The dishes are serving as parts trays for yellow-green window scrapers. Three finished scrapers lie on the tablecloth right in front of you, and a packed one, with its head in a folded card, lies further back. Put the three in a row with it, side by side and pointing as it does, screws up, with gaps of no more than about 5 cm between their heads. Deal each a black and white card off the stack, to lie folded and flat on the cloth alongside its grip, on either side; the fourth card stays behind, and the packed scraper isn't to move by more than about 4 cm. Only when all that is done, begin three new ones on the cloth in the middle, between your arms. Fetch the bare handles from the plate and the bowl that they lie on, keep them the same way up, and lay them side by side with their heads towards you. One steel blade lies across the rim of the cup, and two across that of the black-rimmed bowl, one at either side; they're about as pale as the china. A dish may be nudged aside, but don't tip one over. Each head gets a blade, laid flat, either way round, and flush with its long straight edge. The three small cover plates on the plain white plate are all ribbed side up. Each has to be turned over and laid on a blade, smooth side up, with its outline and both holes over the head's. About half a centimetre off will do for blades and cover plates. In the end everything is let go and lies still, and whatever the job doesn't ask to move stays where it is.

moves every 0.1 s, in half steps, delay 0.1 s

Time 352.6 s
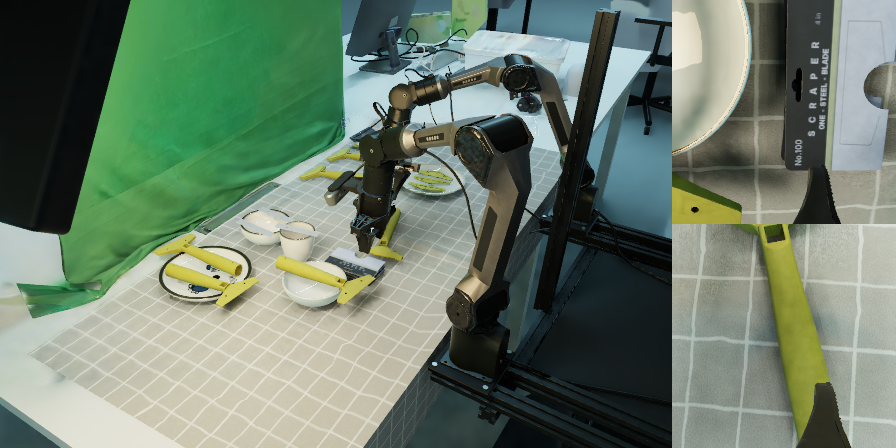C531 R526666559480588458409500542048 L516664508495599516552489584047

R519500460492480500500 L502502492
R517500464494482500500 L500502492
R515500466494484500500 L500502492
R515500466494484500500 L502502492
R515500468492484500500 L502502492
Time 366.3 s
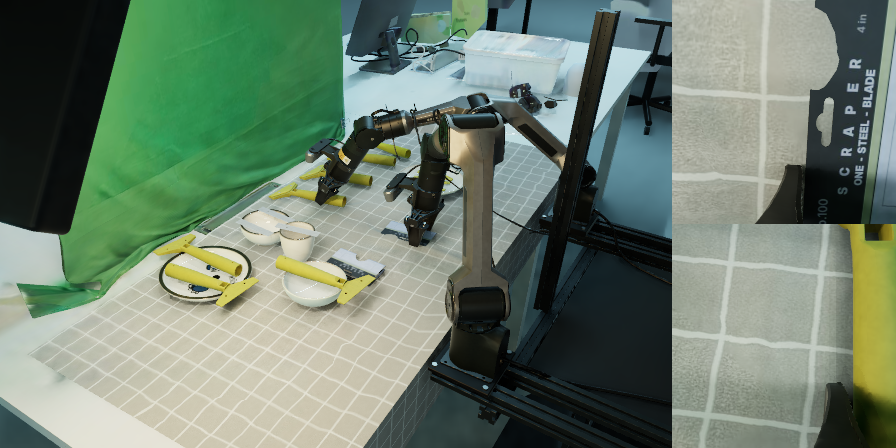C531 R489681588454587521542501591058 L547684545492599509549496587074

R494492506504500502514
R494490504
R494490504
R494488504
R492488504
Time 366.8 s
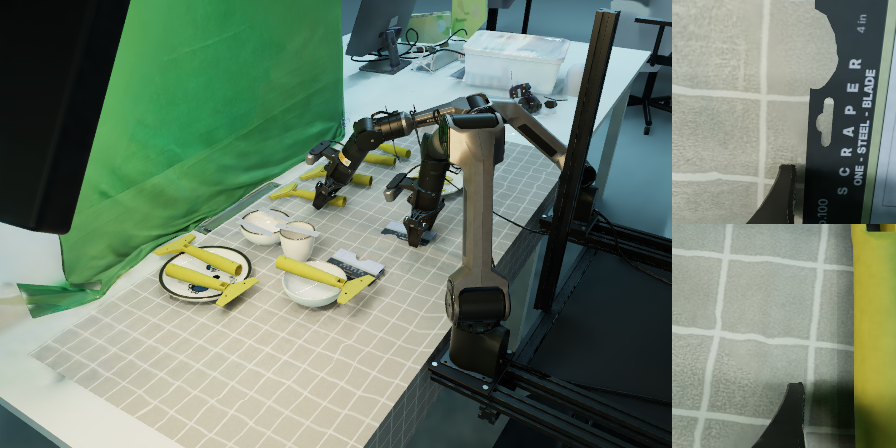C531 R489681588455587521542500591072 L547684545492599509549496587073

R494488506
R494488506
R494464506 L500478500
R494444504504500504500 L500456500
R522424484498508504500 L484434478506508498500
R551410463494514502500 L467424455510516496500
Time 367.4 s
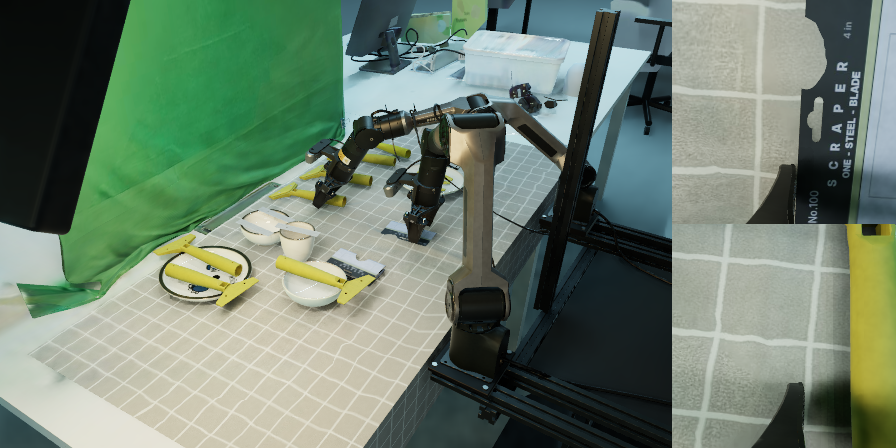C531 R490678588456587521543500590072 L547678545492599511550495586073

R565426449492514500500 L453444437508516496500
R569452446496510496500 L448470425504512494500
R571472450498508492500 L448488423500508494500
R551482469500506492500 L465496441500506494500
R551484471500506494500 L465498447502504496500
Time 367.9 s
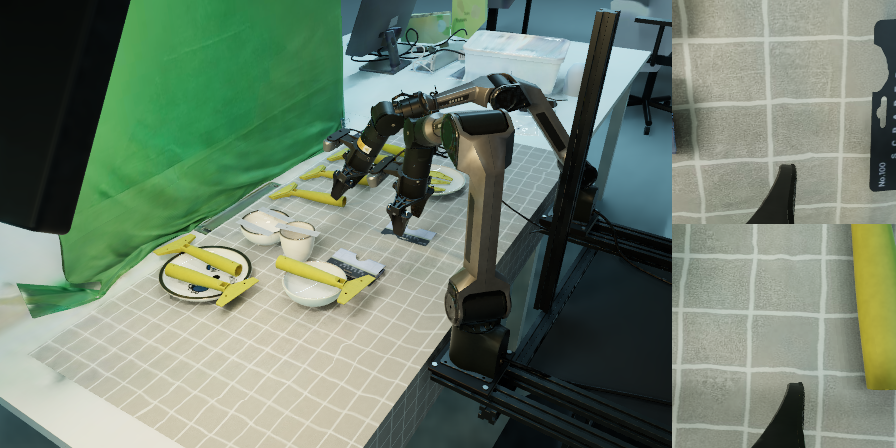C531 R504669575461590519550504587072 L535668531495599516557490582073

R557486467500504492500 L459500441504500496500
R565486461500504492500 L450500433
R547486471502504494500 L463500451
R549486467502502496500 L463500451504498498500
R557488465502502494500 L459502445506496498500
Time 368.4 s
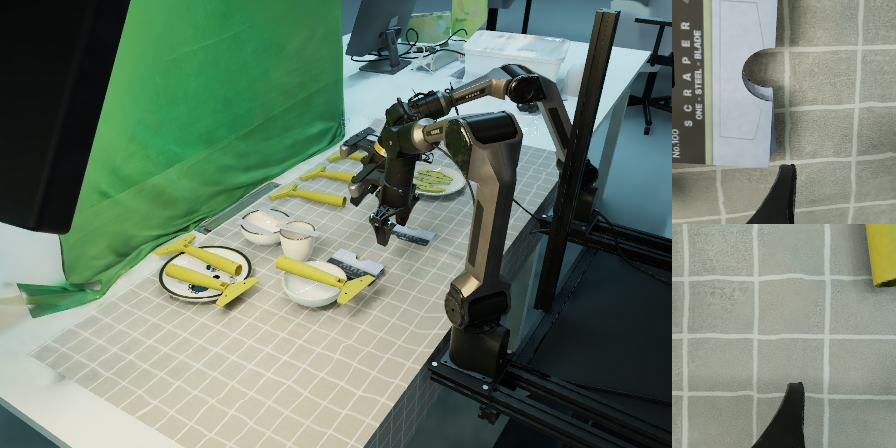C531 R516669567467593518552503585072 L526667520496598517556488582073

R567490460502502494500 L453502435508492498500
R549488469 L465502453506494500500
R549488469504502496500 L473502463506496500500
R553488465504500496500 L475504467506496500500
R565490461504500494500 L473504465506494500500
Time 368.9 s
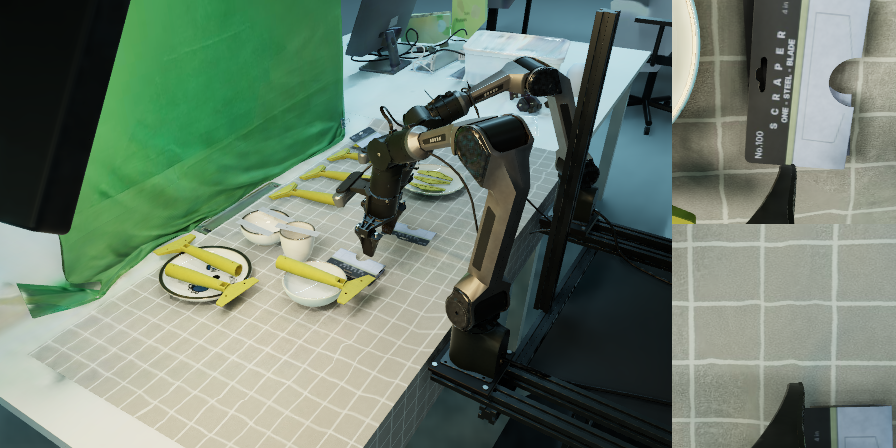C531 R528669557470594517552501585072 L518666510495598521552485584073

R549490471 L481504474504496500500
R549490471504498496500 L492504486
R549490471 L500504496
R549492473504498498500 L502506498
R541490475 L502506498
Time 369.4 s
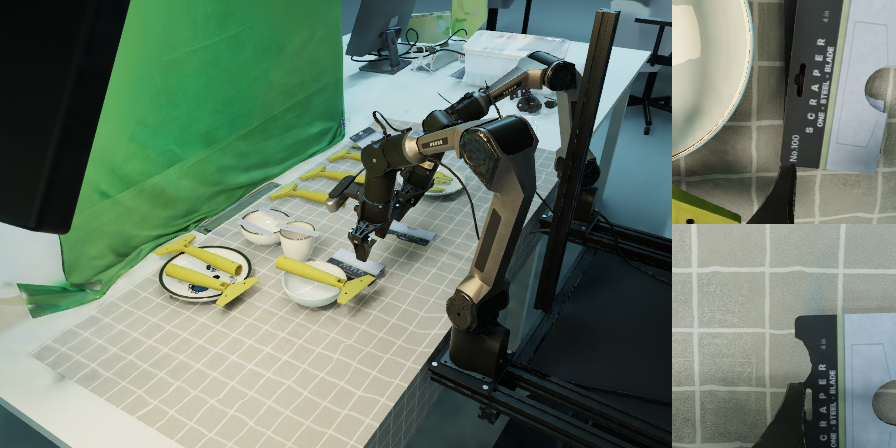C531 R538669550473595516551500586072 L516666508494598521552485584073

R530490485506498498500 L502506500
R524490489 L502504500
R522490494 L502504500
R520490496 L502504500
R516490498 L502504500
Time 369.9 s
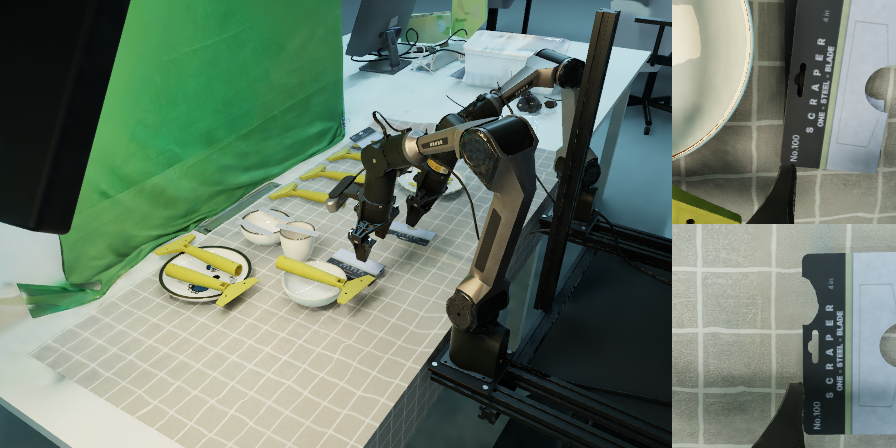C531 R544669545475595516550498587072 L516666508494598521552485584073

R512490498504498502500 L502504500
R512490498 L502504498
R512490498 L502504498
R508490498
R502490502
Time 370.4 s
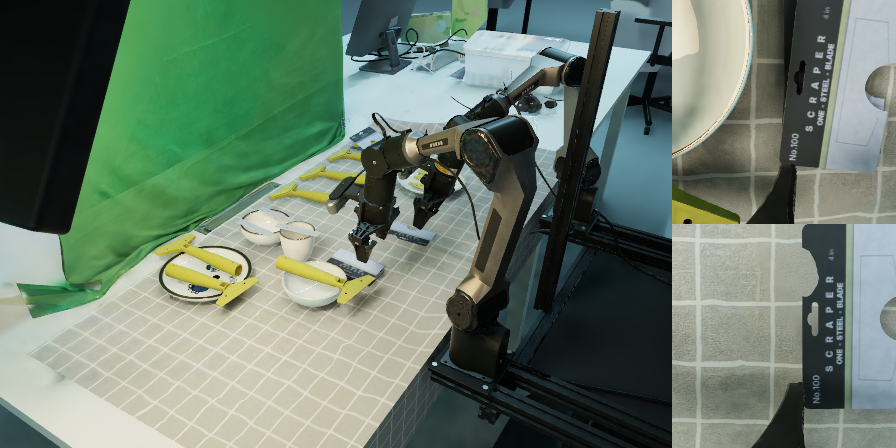C531 R547669543475595516550498587072 L517667507495597522551484584073

R498488504
R496488506
R496488506
R496488508
R496488508
R498490506
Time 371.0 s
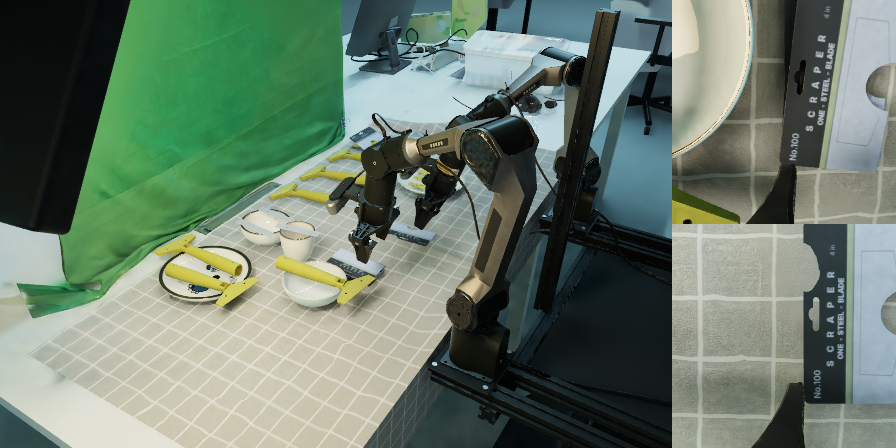C531 R547669543474595517549498587072 L517667507495597522551484584073

R498492506
R498494504
R498494504
R498494504
R498494506
R498494506
R498494504
R498494504
R498494504
R498494502
R498494502
R494512506502500500512 L494516504504504506511
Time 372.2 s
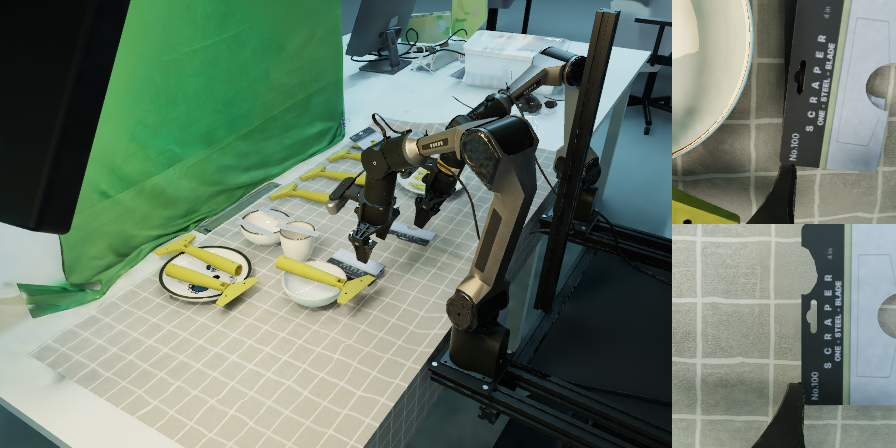C531 R547669544474595517549498587072 L517667507495597522551484584073

R490530508502500500512 L488532510508508510511
R488544510502500500506 L488544510508510512507
R488552508 L488546510506510510500
R488546508 L492544508504508508500
R488536506 L494538506502506506500
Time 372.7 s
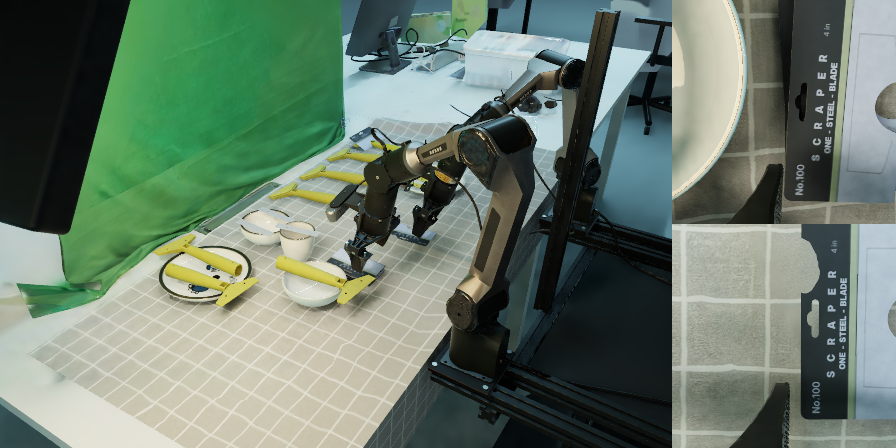C531 R547676544475595518549496587084 L515674509489595528557483580084

R490530504 L496532504
R492524504 L498528504
R492522504 L500526502
R494522504 L502526502
R494522504 L502526500
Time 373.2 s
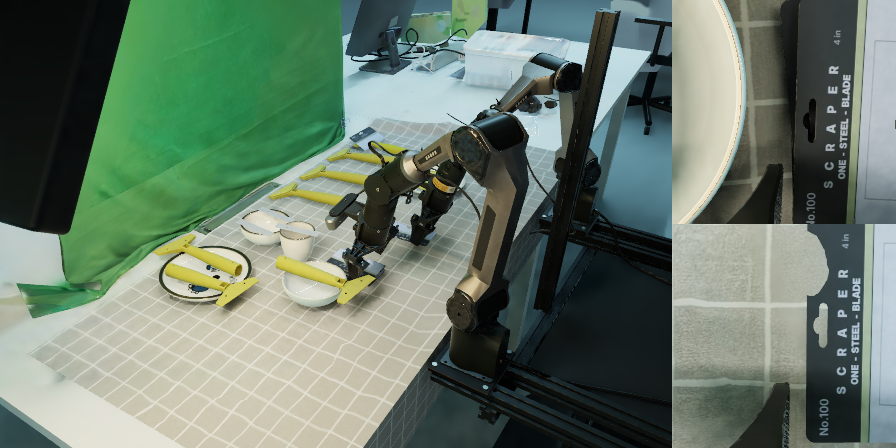C531 R546680544475595518549496587084 L514678509487595529558483580084

R494524506 L502526500
R494518504 L504520500
R494512504 L504514500
R494506504 L502510500
R496506504 L502508500
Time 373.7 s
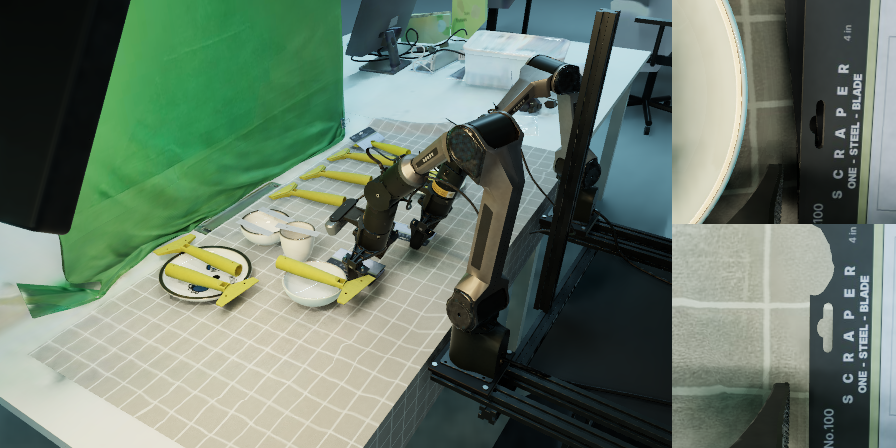C531 R546682544475595518549496587084 L514681509487595529558483580084

R496506504 L504508500
R496506506 L504508500
R494504506 L504508500
R494504504 L502508500
R494504504 L502508500
R494504504 L502508500
R494504504 L502508500
R494504504 L502508500
R496504502 L502506500
R496502502 L502504500
L502504502
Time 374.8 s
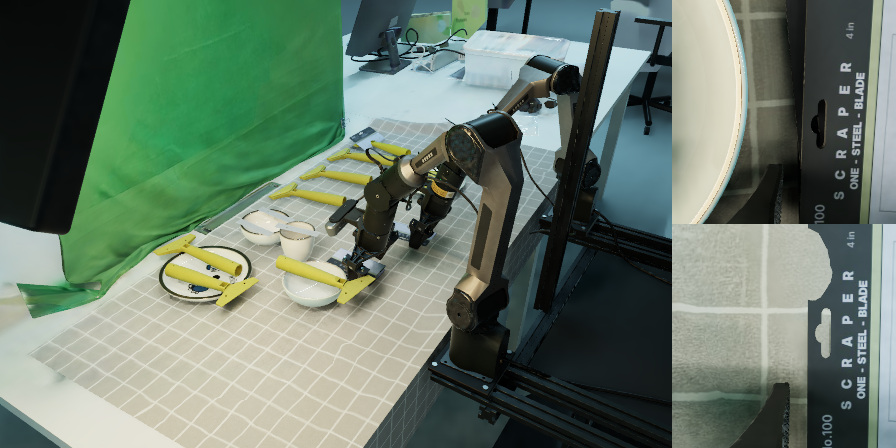C531 R546682545474595518549497587084 L514681509488595529558483580084

L502504500
L502504500
L502504500
L502504500
L502504500
L502504500
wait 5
R502502500500502500475 L500500502500500500474
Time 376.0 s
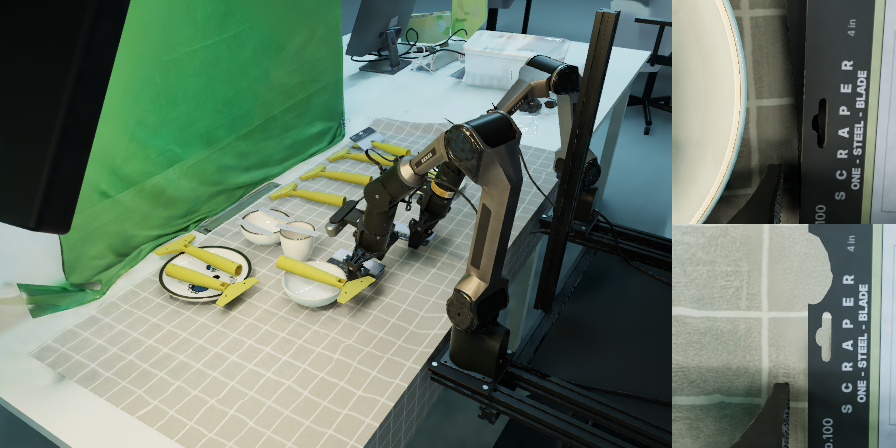C531 R545682545474595518549497587078 L514682509488595528558484580078

R502502500500502500475 L500500500500500500474
R502502500500500498487 L500500500500500500486
R504500500500500498495 L498500500500500500495
R504500500500500498495 L498500500500500500495
R502500500500500498495 L498498500500500500495
R502500500500500498505 L498498500500500500505
hold
R504500500 L500500500
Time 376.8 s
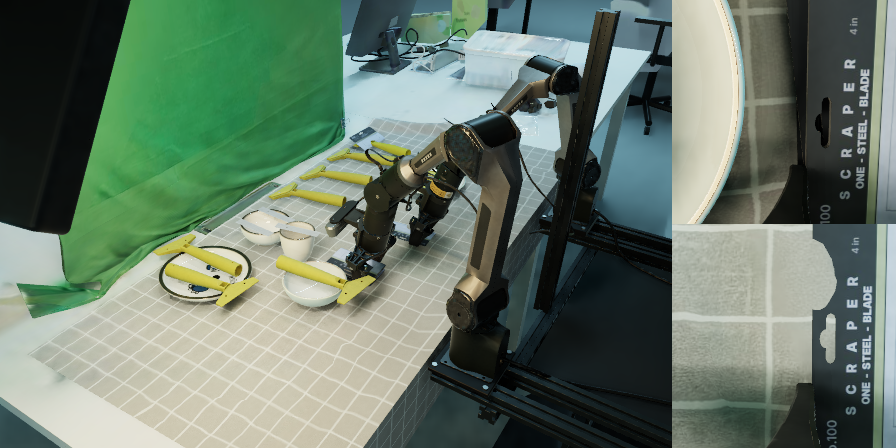C531 R545683545474595518549497587064 L514682509488595528558484580064

R506500500
R504500500
R504500500
R506500500
R506500500
R506502500
R506502500
R504500500
R504500500
R506500500
R504480500498500500500
R504460500
R490444518498498502500
R475428533496498506500
R467426539496496508500
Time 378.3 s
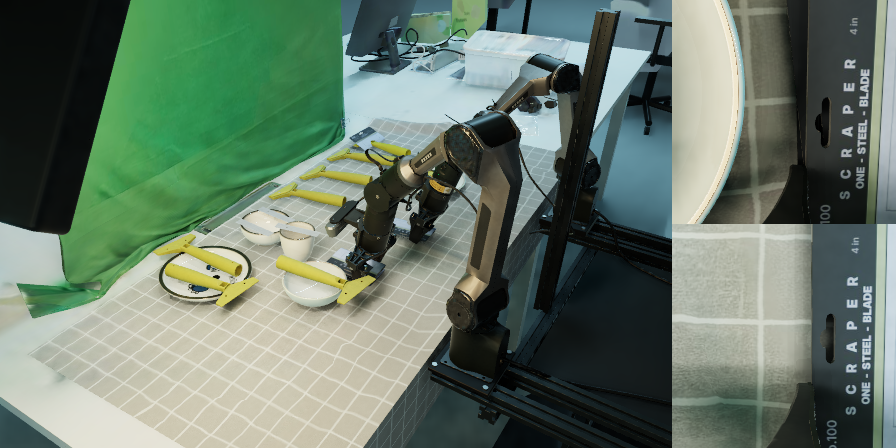C531 R543678548474595518548497587064 L514682509488595528558484580064

R461438547496498506500 L500486500
R455452553498500504500 L500472500502498500500
R451460559498502504500 L500460500
R467472541 L498464502
R467480541500502500500 L510462516502498504500
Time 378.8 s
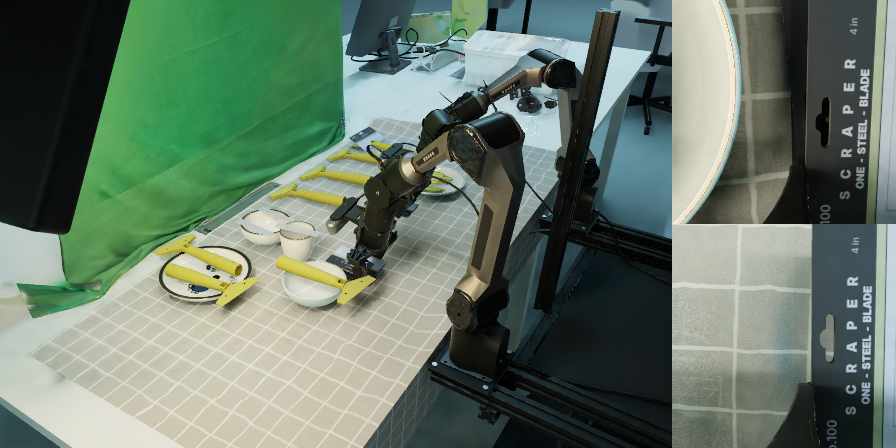C531 R534670560471594518549499587064 L515678510489595529558483580064

R461484547 L523458529504496504500
R451484557500502500500 L533452539504496504500
R467486543 L523462529504496504500
R467486541 L529474535500498502500
R461486547498502502500 L541482547498502500500
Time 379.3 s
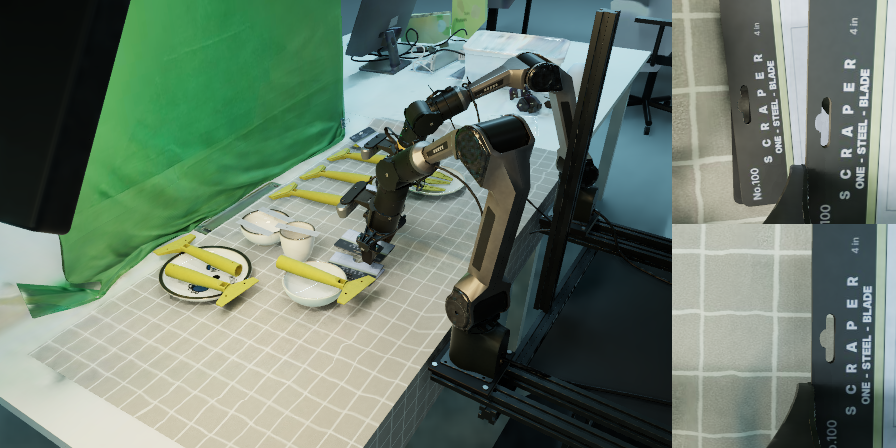C531 R526669570473594519550497586064 L520673516487594530557482580064

R451486557 L551482559496502500500
R465486541 L537490541
R465488541 L537496541494500500500
R459490545498498502500 L541500547492500502500
R449490555500496504500 L551500559492500502500
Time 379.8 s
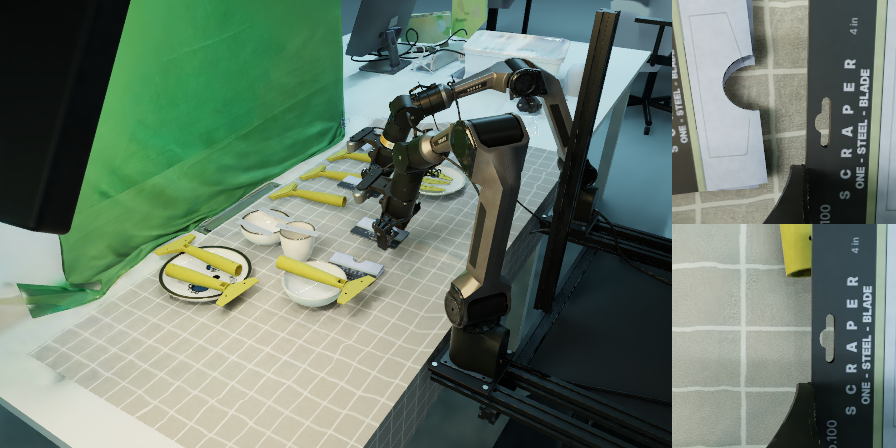C531 R518670581473594519551497586064 L530672527489595528558484580064

R463488541 L535498541494498502500
R465494541500494504500 L535502541496494504500
R459500543498492502500 L539508547494492506500
R453502551498492502500 L547510555494492506500
R465498539498494502500 L533506539496494506500
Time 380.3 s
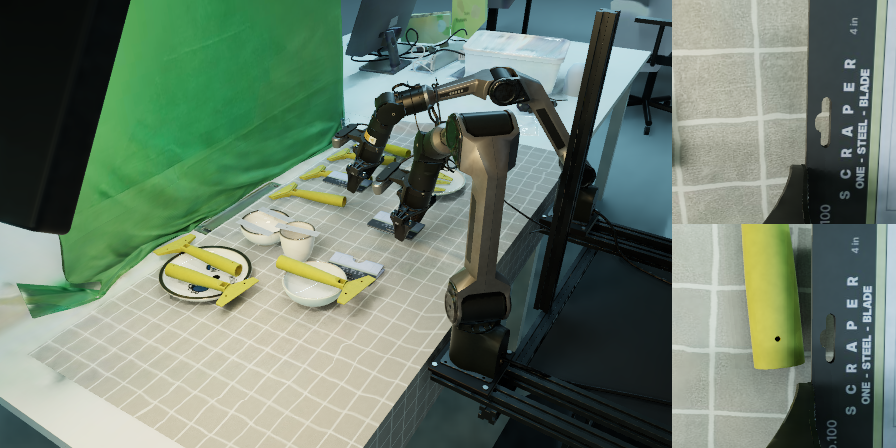C531 R508673594472594519549497587064 L541674539486596524557488581064

R477506525498492500500 L525510531494490506500
R480512512498490498500 L519516526492488508500
R482514508498490498500 L519518526492488508500
R486512506498492498500 L514516520494490508500
R490500502 L506506512496494506500
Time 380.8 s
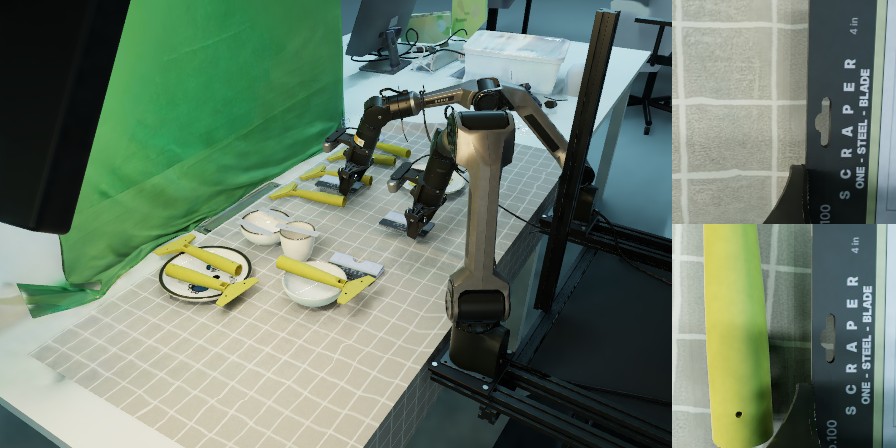C531 R505679598475595517544496590064 L546678544482596520552492585064

R492496498 L500506506498494504500
R494496494 L496508502496496504500
R494498492 L496512502496496504500
R494500492 L496512502496496506500
R494498492 L496506502498496504500
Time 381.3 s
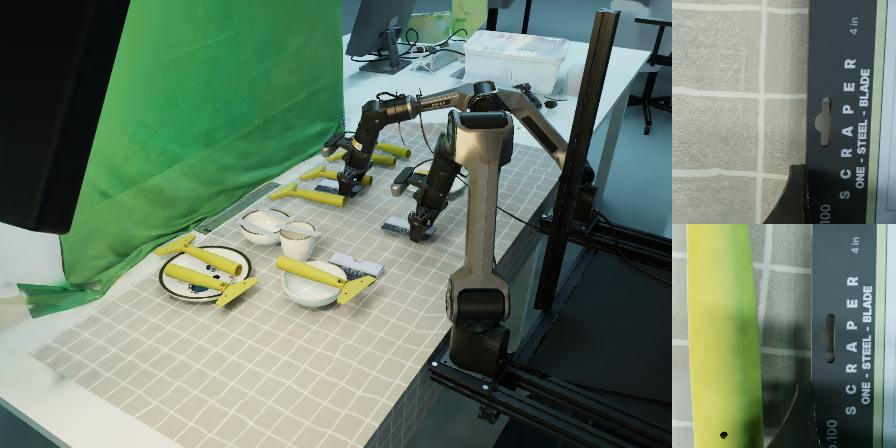C531 R505681599475596517543496590064 L547682545481597517550495587064

R494502492 L496504504
R494504492 L494506504
R494502494 L494504504
R496500494 L494500502
R498500494 L494496504
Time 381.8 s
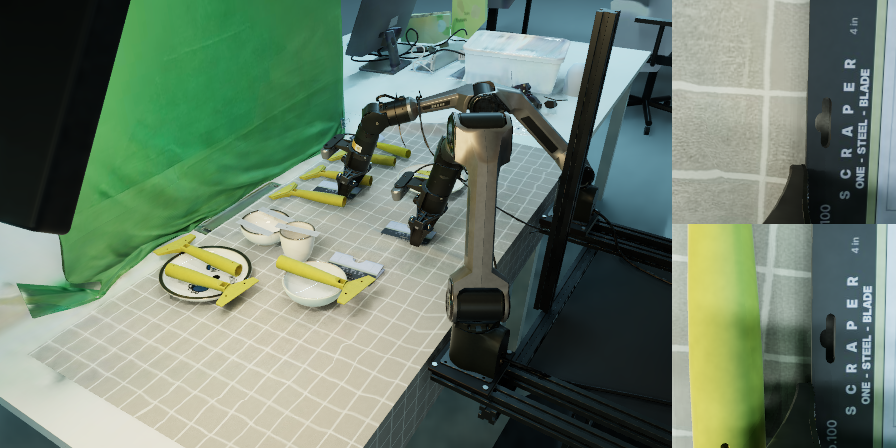C531 R504682599474595517543496590064 L547684544480597515549496587064

R498500492 L496496504
R500500492 L496496504
R500500494 L496496504
R500498494 L496496504
R500498494 L496496504
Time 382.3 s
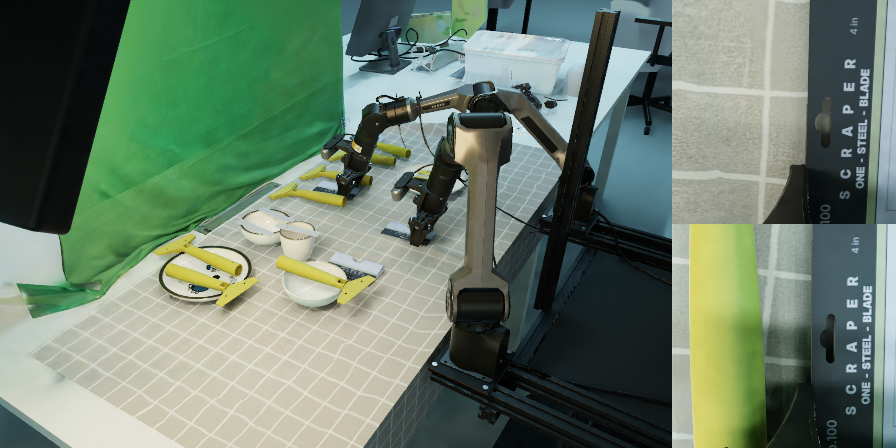C531 R504682599473595517543496590064 L547684545480597515549497587064

R500498494 L496496502
R502498494 L498496502
R502498494
R500498494
R500498494
R502498494
R502498494
R500498494
R500498494
R502498494
R500498494498500500514 L500498500500500500514
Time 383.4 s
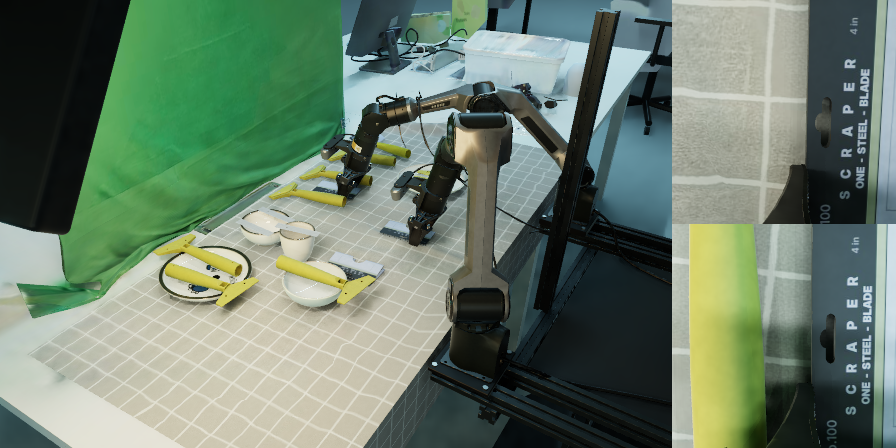C531 R504682599473595517543496590064 L546684545479597515549497587064

R500498494498500500509 L500498500500500500509
R502498494
R500498492
R500496492
R502498492
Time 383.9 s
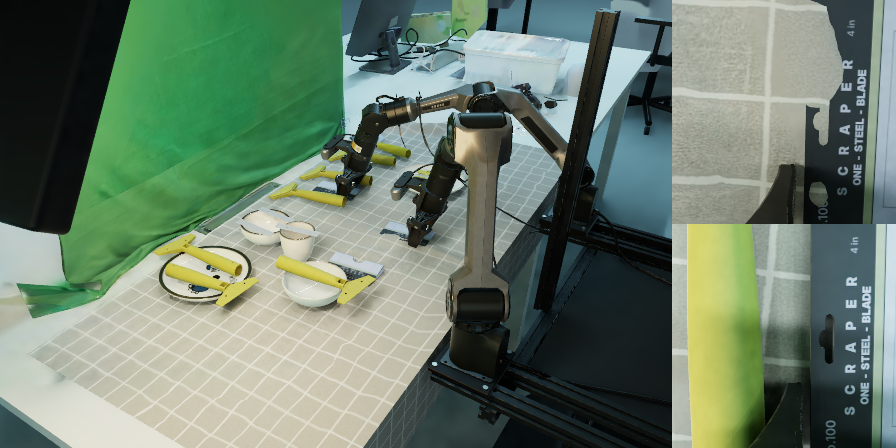C531 R504682599473595516543497590073 L546683545479596516549496587073

R500498492
R500496492
R500498492
R502478492 L500476500
R502460492 L500456500
R506434488498502502500 L484436478504510498500
R506408484498506506500 L469428455508522496500
R517410464496508508500 L455448435506522494500
R527422447496510508500 L446474425502516496500
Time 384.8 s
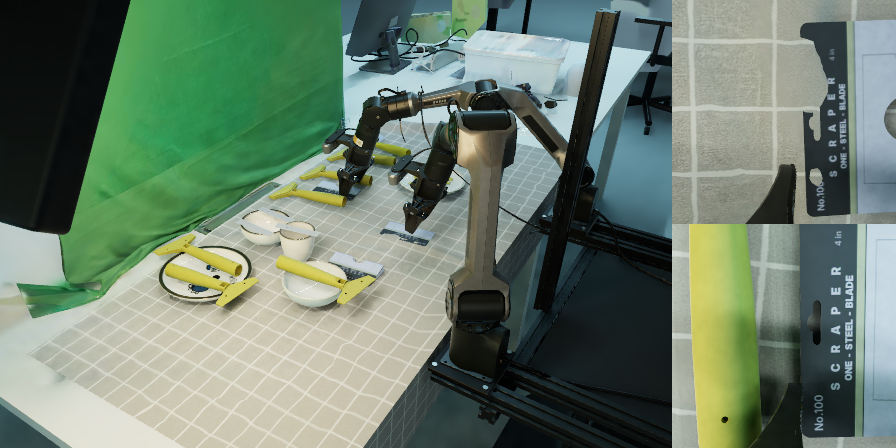C531 R507673598474595516547497588073 L541670539481596523557492582073

R539442435494512504500 L448490427500512496500
R531462445496508502500 L465498449500510496500
R533472447498506500500 L465500449500506496500
R539476443498504500500 L459502443502504498500
R547478439498506498500 L450502433
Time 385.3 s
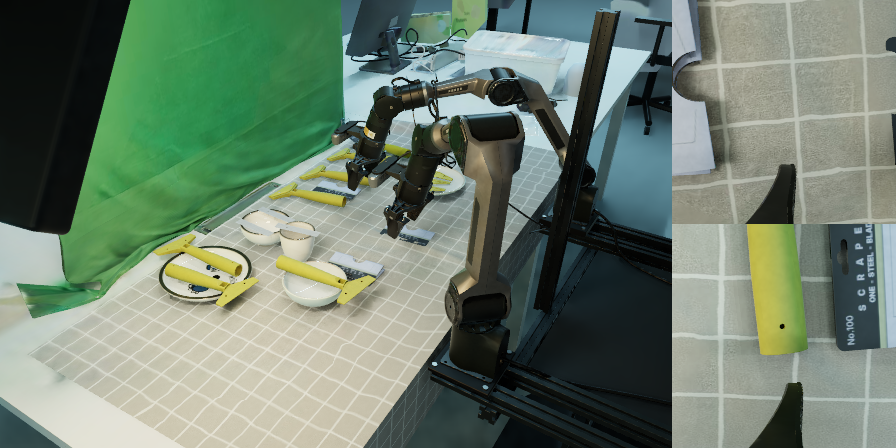C531 R514669588477596515551499586073 L532668528484596524561491579073

R533478451 L463504449
R531478447498502502500 L463504449504502500500
R537482443498502500500 L457504443504500500500
R545484435 L448504433504498502500
R531482451 L465506453
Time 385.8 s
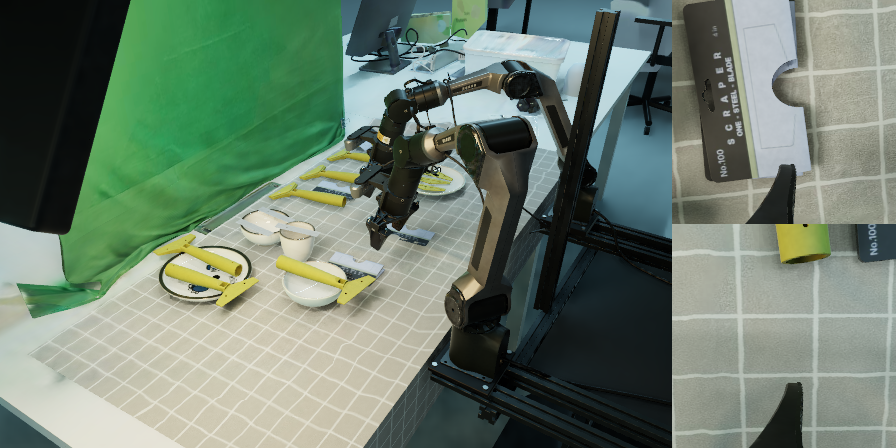C531 R524669575482597514554498584073 L521667515482595525561490579073

R533484447500500502500 L473506463504498500500
R539484441498498502500 L475506465504496500500
R545486435498500500500 L471504461504496502500
R548488429 L481504472
R548488427500498502500 L494506486
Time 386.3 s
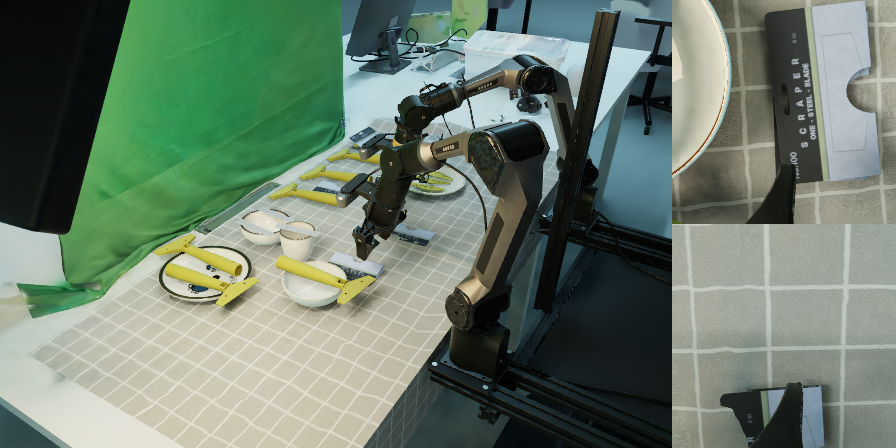C531 R533669564485598514553497585073 L516667508480594526559490580073

R548488431500496502500 L500506496
R544488433 L502506498
R541488441500496504500 L502506498
R535488449 L502506498
R527488457498496504500 L502506498
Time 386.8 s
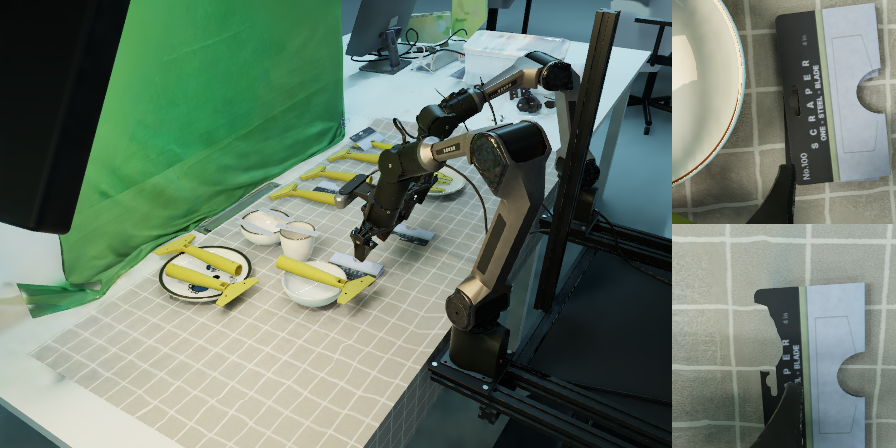C531 R542670552486598514551495586073 L516667508480594527560490580073

R519488468 L502506498
R515486474 L502506498
R515486476
R513488478
R512488480500496504500
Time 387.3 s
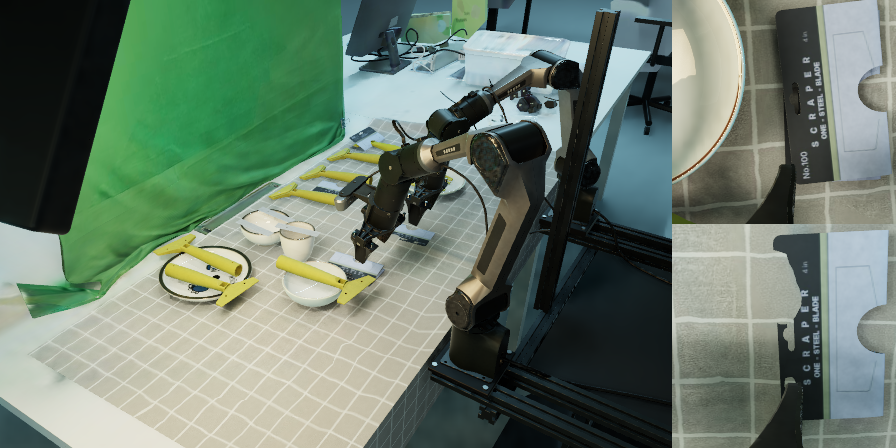C531 R546670547486598513551496586073 L516668508481594527559489580073

R510488482
R510486482
R510486484
R508486488
R504486492
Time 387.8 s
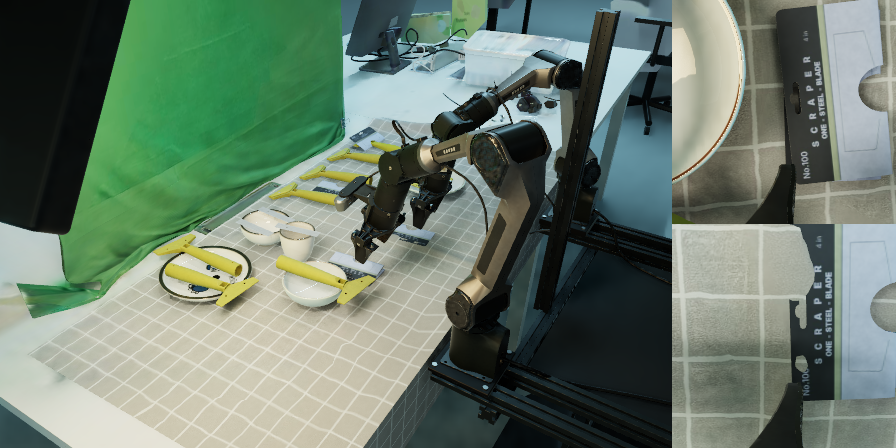C531 R547670545486598514550495587073 L516668508481594527559489580073

R502488496
R502486496
R502486496
R502486496
R500488496
R500486496
R500490496
R500492496
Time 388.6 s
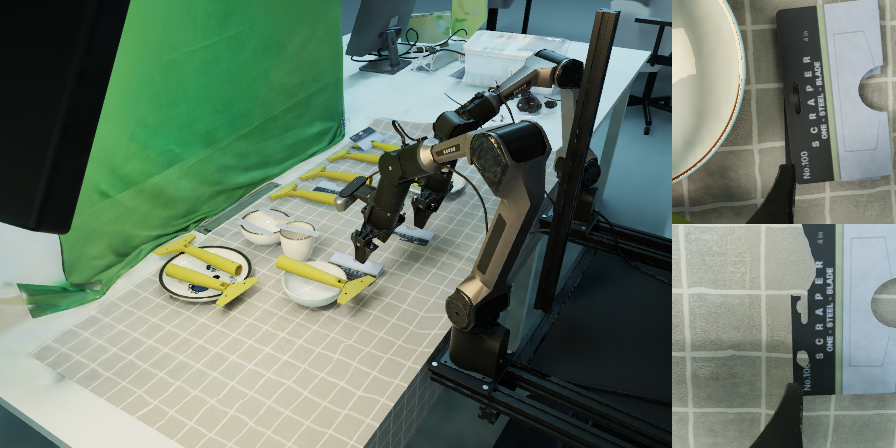C531 R548669544485598514550496587073 L516668508481594527559489580073

R500492496
R500492498
R500492498
R500492498
R500494498
R500494498
R500494498
R500496498
R500496498
R500494498
R500494498
R500494498
R500494498
R500496500
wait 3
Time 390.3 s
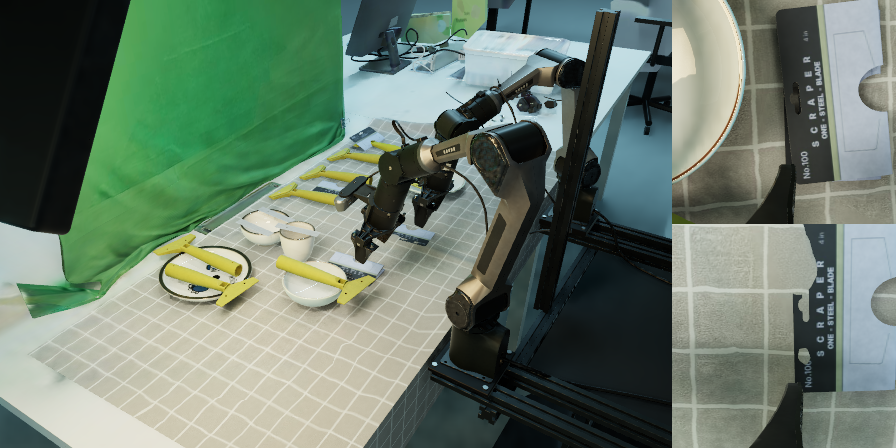C531 R548668544484598513549496587073 L516668508481594527559489580073

hold
R492516500500498500511 L494514506500492500511
R486534504500498500512 L488530512500482500511
R486548504500498500506 L486546512500480498506
R488554504 L490552510498482498500
R490550506 L492548508498488500500
